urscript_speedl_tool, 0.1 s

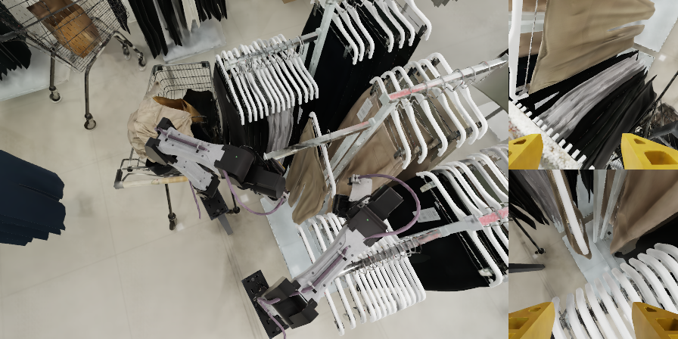R 294 833 213, 10 86 50, 99 -3 -16, 51. L 57 829 297, 45 83 33, -66 56 -51, 51. Camera 2122, 0 93 36, 100 0 0

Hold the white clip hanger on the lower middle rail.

speedl(in_tool([0.023, -0.015, 0.069, 0.11, -0.03, -0.18]), a=5) # right
rq_move(121) # right
speedl(in_tool([0.025, 0.027, 0.016, 0.03, -0.05, 0.34]), a=5) # left
rq_move(107) # left
